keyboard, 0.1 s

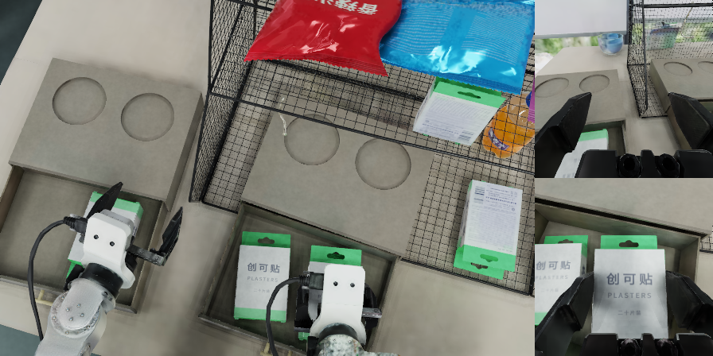R 90 882 174, 7 70 72, 100 0 -9, 71. L -151 794 267, 37 21 90, 92 1 -38, 81. Camera 934, 0 94 35, 100 0 0

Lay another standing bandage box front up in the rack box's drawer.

R> x4
